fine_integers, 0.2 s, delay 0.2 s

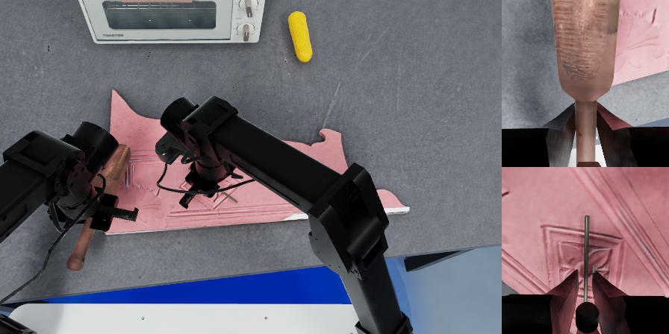R 297 -13 28, -1 -2 -100, 79 -61 1, 15. L 212 195 76, -3 1 -100, -22 -97 0, 21. Camera -3 -4 850, 38 -9 -92, -3 -100 9
29749,-1298,2815,28043,13807,-313,1458,21207,19538,7551,-31185,3534,517,2075

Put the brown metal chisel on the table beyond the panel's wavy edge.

29897,-1367,3243,28054,13812,-187,0,28908,25847,5648,-31393,-503,127,0
